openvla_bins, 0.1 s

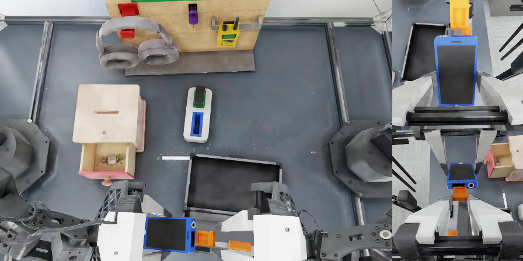R 31 156 429, -78 16 60, 4 -95 30, 19. L -55 167 488, 73 23 64, -3 95 -30, 52. Camera 792, 1 -30 -96

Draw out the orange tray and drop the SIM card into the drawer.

128 128 128 128 128 128 15 128 128 128 128 128 128 149
